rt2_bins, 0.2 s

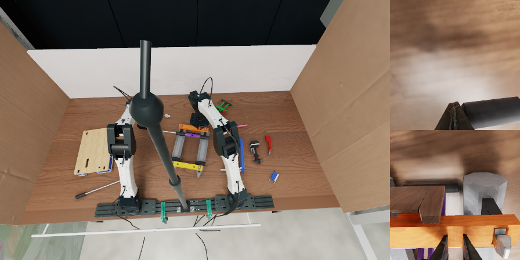R 408 -94 107, -1 0 -100, -23 -97 0, 13. L 435 191 62, 0 -19 -98, -22 -96 19, 2. Camera -149 -35 1010, 51 -3 -86, -5 -100 0

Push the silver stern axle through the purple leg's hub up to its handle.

0 128 128 128 127 128 128 223 127 123 128 128 128 128 250
